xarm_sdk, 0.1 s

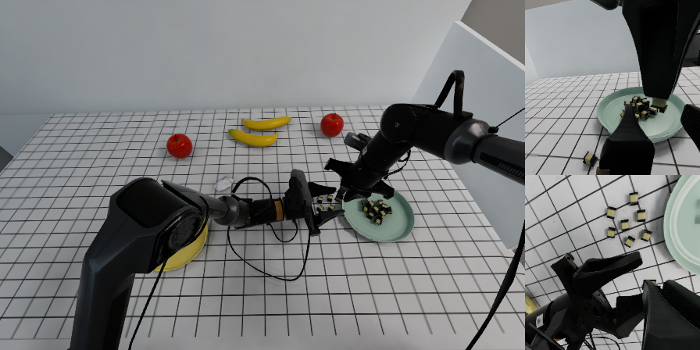R 338 -141 125, 11 23 -97, -38 -89 -26, 12. L 336 -130 95, 17 -98 -4, -98 -16 -14, 51. Camera 28 33 583, 63 2 -78, 0 -100 -3
right.set_servo_cartesian([337.7, -140.6, 124.8, -165.1, -0.6, -23.6])
right.set_gripper_position(105)
left.set_servo_cartesian([336.3, -130.4, 95.2, -107.0, -81.7, -153.4])
left.set_gripper_position(437)

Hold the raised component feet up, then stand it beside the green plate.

right.set_servo_cartesian([337.6, -141.4, 122.0, -168.9, -8.1, 8.5])
right.set_gripper_position(0)
left.set_servo_cartesian([336.4, -130.3, 95.0, -106.7, -81.6, -153.6])
left.set_gripper_position(443)
